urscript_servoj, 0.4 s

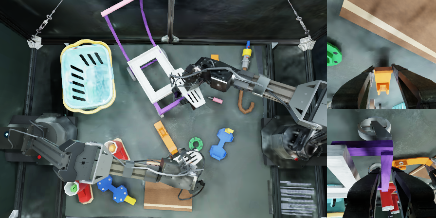R joints -30 19 4 24 64 111, 143 -35 105, -29 23 -93, -84 -52 13, 14. L joints -11 47 -30 14 85 43, -51 -29 36, 28 16 -95, -52 85 -1, 25. Camera 3 7 866, 15 2 -99, 1 -100 -1
servoj([-0.5189, 0.3355, 0.0733, 0.4243, 1.1108, 1.9347]) # right
rq_move(195) # right
servoj([-0.1996, 0.8283, -0.5195, 0.2362, 1.4847, 0.7504]) # left
rq_move(148) # left

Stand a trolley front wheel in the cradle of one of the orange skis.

rq_move(255) # right
servoj([-0.1976, 0.8378, -0.5176, 0.2383, 1.4826, 0.7507]) # left
rq_move(255) # left
